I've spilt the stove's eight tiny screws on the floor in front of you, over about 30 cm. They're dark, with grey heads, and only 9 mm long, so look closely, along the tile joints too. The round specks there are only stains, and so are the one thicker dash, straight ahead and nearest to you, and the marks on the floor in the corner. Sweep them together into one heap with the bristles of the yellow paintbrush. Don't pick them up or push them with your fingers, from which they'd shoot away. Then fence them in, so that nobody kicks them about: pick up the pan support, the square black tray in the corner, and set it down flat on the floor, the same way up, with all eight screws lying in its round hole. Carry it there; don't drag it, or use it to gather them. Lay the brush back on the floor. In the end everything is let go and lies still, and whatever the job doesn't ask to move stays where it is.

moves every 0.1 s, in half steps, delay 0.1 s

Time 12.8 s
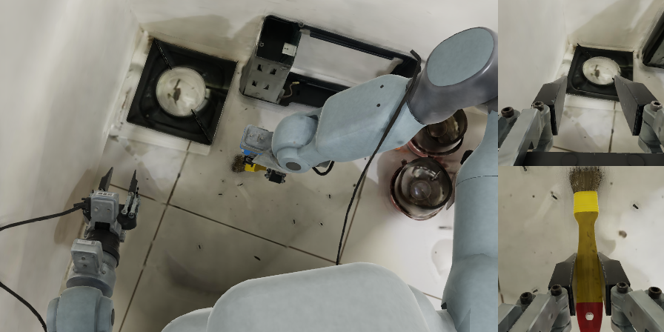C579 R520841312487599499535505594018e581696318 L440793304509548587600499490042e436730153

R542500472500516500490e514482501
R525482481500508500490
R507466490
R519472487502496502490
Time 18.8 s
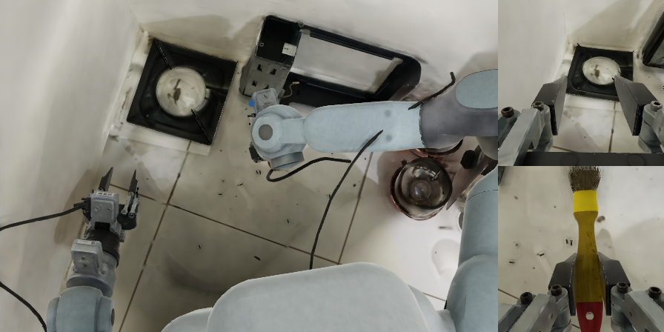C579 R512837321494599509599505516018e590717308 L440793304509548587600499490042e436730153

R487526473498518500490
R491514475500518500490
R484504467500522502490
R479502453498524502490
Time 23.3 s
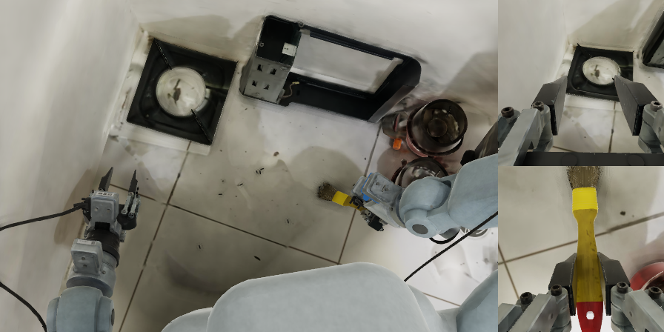C579 R565844291480598506554506584018e627696294 L440793304509548587600499490042e436730153

R466498542502482500490
R464500544502482500490
R456502542500476500490
R462500540502482500490
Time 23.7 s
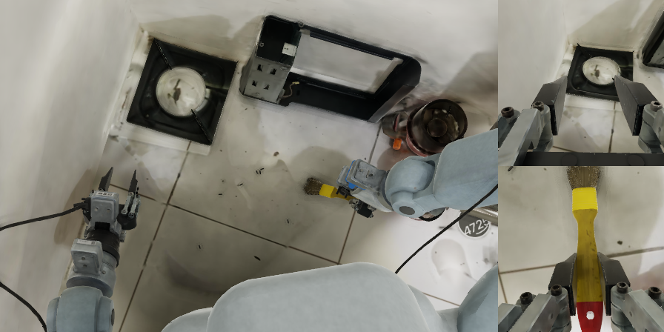C579 R556844300479598503541506591018e620695300 L440793304509548587600499490042e436730153

R464500540502482498490
R452502537500476498490
R458498536502482500490
R460500536502482500490
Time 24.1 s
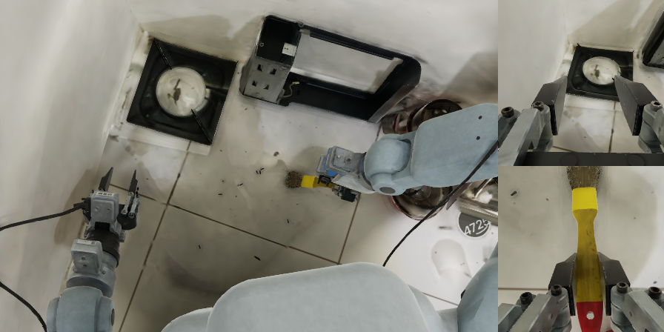C579 R548843308478598501529505596018e611695306 L440793304509548587600499490042e436730153

R450502533500474500490
R454500532502478500490
R460500534502480500490
R452502529500476500490
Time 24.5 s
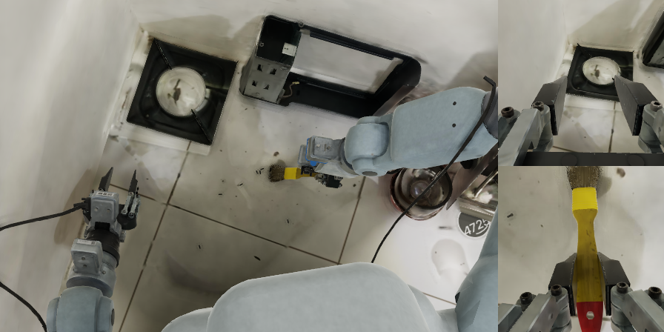C579 R540844312479598497514506599018e603694311 L440793304509548587600499490042e436730153

R465484526502484500490
R489470513e487468511
R477478485500486498490e471476514
R452492463500474496490
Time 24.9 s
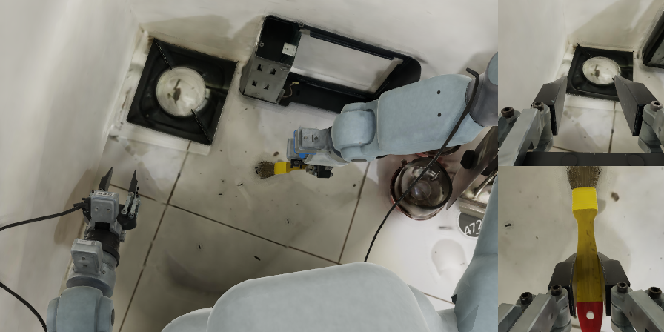C579 R535840316480598496504505600018e596691314 L440793304509548587600499490042e436730153

R446498459498474498490
R448498463498476498490
R444498465500474498490
R446498467500476498490
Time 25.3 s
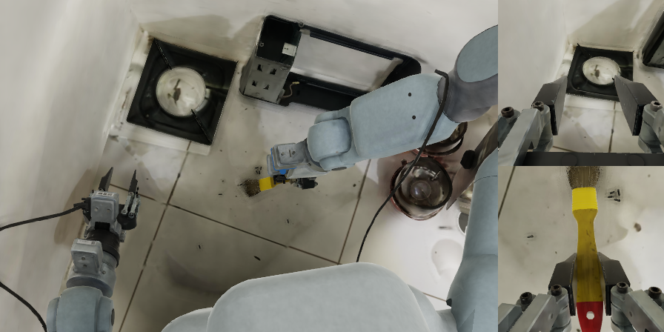C579 R523840309482598492486506599018e585691318 L440793304509548587600499490042e436730153

R448498465500476498490e433498512
R442498463502474498490e427498510
R444498465502476498490
R446498465500476498490
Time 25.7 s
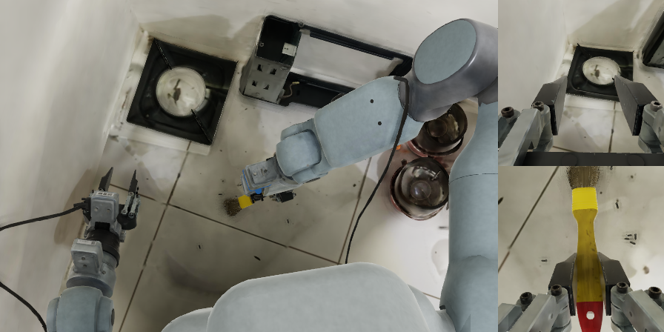C579 R512839302485598490470505595018e572691319 L440793304509548587600499490042e436730153

R440500463500474498490
R438498465502476498490
R440500463502476498490e450520495
R440500459500474498490e452524491
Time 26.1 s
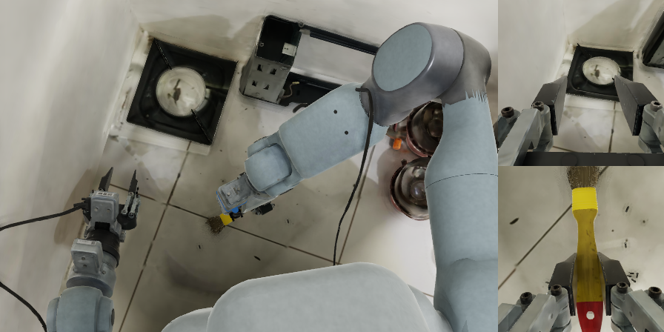C579 R501839296489599489453505588018e560693319 L440793304509548587600499490042e436730153

R436500456500476498490
R434498460502476498490
R436498460502476498490e483554485
R434500456500478500490
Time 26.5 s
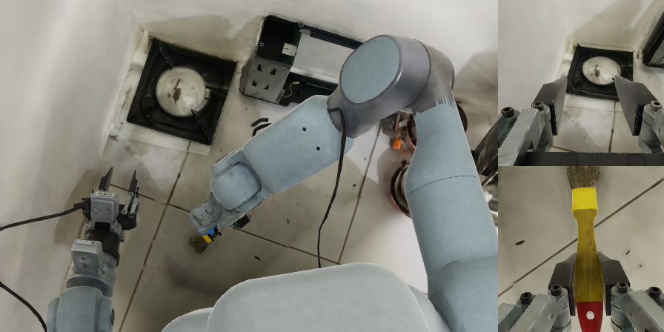C579 R488838289493599489438505578018e552698317 L440793304509548587600499490042e436730153

R456500468498490502490
R482514495498492502490
R499528518500484500490
R501526524500480498490
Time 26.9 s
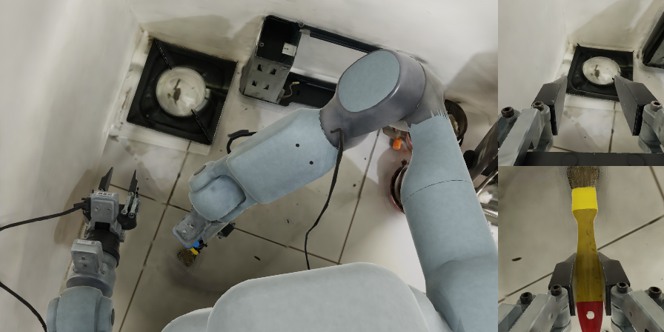C579 R483840287494599488430504571018e552706315 L440793304509548587600499490042e436730153

R501516522500482498490
R494504532500476500490
R498502540500468500490
R497502548500468500490
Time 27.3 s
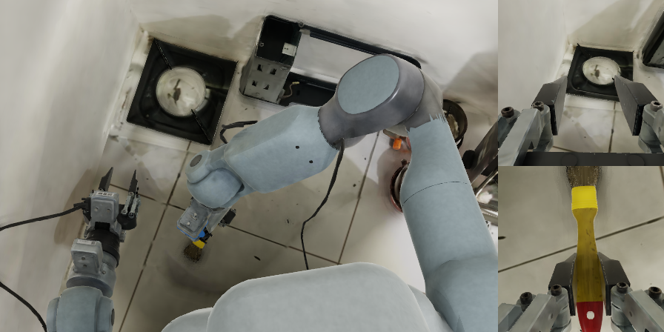C579 R483842293497599486417505556018e552709314 L440793304509548587600499490042e436730153

R495502552500468500490
R503502562500476500490
R510502569500484500490
R528500574502502500490e542514500
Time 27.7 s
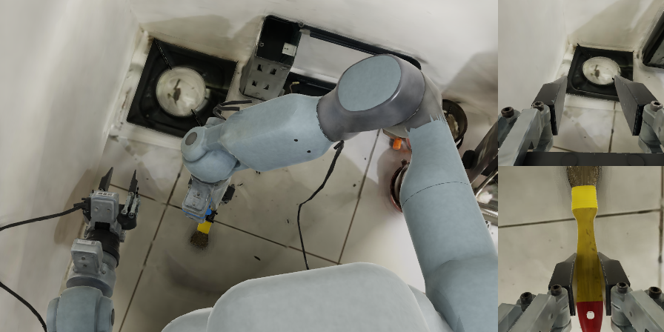C579 R482842302499599485409505541018e553709314 L440793304509548587600499490042e436730153

R540500572502520500490e564524500
R528504536498518500490
R525502523498520500490
R535500526500530500490
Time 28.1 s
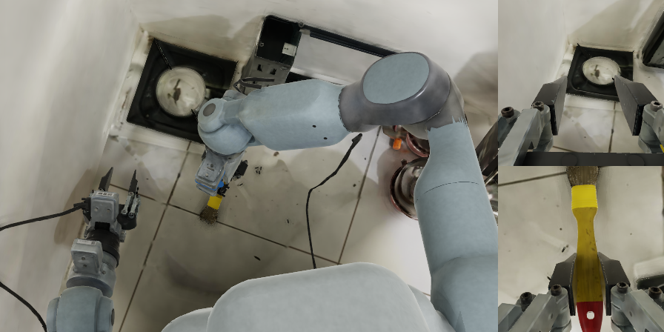C579 R488842314498599486413505549018e562711314 L440793304509548587600499490042e436730153

R552502533500536500490e573518492
R551502525498534500490e573520488
R549502517498534500490
R551500519500534502490
